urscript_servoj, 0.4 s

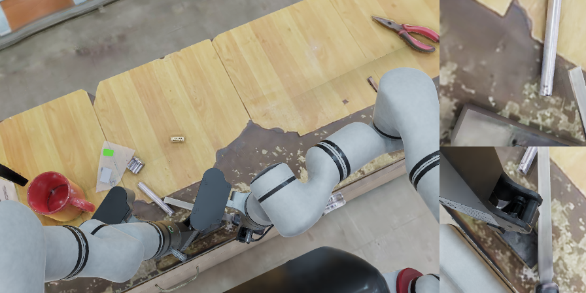R joints 65 100 -136 -111 -118 -94 229, 218 -49 41, 6 7 -100, 76 -65 0, 27. L joints 76 76 26 109 42 -2 -255, 238 45 30, 0 -35 -94, 44 -84 32, 0. Camera 135 44 911, 27 -13 -95, -43 -90 0
servoj([1.1363, 1.7397, -2.3782, -1.9361, -2.0605, -1.6433, 4.0027]) # right
rq_move(145) # right
servoj([1.3302, 1.3228, 0.4571, 1.9093, 0.7315, -0.0364, -4.4424]) # left
rq_move(255) # left

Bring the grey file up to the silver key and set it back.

servoj([1.1235, 1.6906, -2.3892, -1.9477, -2.0276, -1.5985, 3.7501]) # right
rq_move(254) # right
